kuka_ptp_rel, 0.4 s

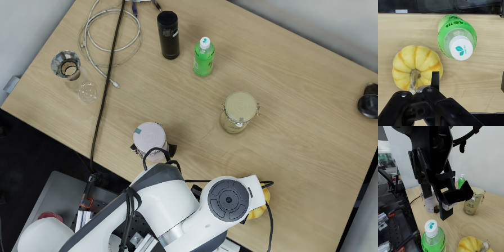R joints -25 -35 -22 -161 -13 129 -29, 240 -243 261, 1 0 -100, 13 99 0, 69. Camera 181 -193 1230, 23 8 -97, 35 -94 0

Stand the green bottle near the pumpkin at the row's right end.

PTP_REL {A1 -0.19, A2 0.20, A3 -0.42, A4 -0.46, A5 -0.35, A6 0.62, A7 -0.22}
GRIP(68.6)
